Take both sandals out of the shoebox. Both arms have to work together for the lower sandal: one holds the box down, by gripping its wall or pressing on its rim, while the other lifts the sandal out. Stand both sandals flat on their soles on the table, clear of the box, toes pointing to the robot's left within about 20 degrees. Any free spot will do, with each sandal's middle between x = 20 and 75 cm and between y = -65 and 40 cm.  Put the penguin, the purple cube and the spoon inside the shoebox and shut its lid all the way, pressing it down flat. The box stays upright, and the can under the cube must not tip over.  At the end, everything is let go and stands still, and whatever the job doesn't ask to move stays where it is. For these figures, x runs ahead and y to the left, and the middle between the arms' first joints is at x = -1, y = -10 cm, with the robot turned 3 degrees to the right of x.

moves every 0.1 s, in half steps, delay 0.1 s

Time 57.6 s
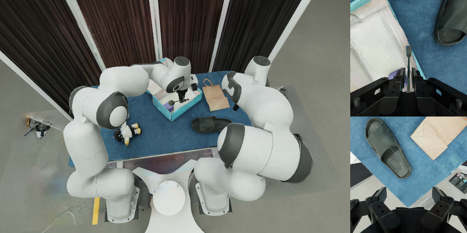C563 R590724385500600500555500583085e557611282 L512745410501600500522500402012e440632329

L506500572500504500490
L506504572500506502490
L509508570500506502490
L508530560
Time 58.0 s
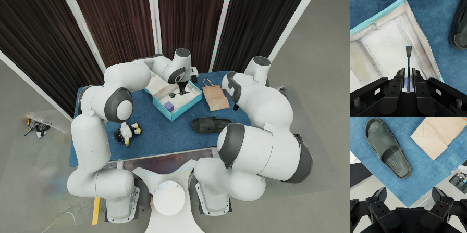C563 R590724385500600500555500583085e557611282 L513746424501600500519500402012e442640337

L503548549500504500490
L503564525
L502566512
L500564502
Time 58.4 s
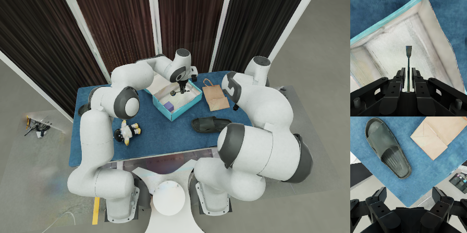C563 R590724385500600500555500583085e557611282 L514756430501600500517500402012e444649343

L500558502
L499540504
L499524504
L499518504
